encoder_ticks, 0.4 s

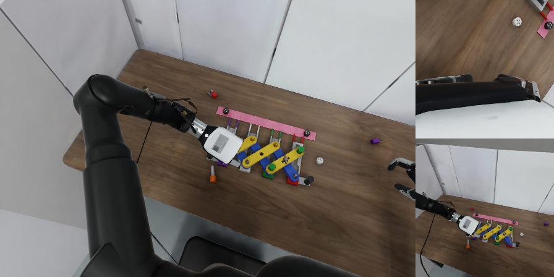R joints -3 -57 1 -11 -33 -14 18, 418 -348 137, 16 31 -94, 79 53 31, 38, tips -47 130 170, -44 183 167, -39 122 101, -55 121 97, -76 122 92. L joints -77 50 -123 5 61 -1 49, 373 125 74, 34 -19 -92, -53 -85 -1, 44, tips 30 126 178, 28 186 176, 27 120 107, 46 120 106, 67 124 106. Camera 56 99 807, 42 13 -90, 31 -95 0
2018,1399,2061,1921,1667,1889,2258,38,-47,130,170,-44,183,167,-39,122,101,-55,121,97,-76,122,92,1171,2617,652,2103,2748,2035,2603,44,30,126,178,28,186,176,27,120,107,46,120,106,67,124,106

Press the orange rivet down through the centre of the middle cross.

2018,1399,2061,1921,1667,1889,2258,45,-47,130,169,-44,183,167,-39,122,101,-55,121,97,-76,122,92,1490,2795,822,1705,3025,2393,2145,35,30,126,178,28,183,175,27,120,107,46,120,106,67,124,106
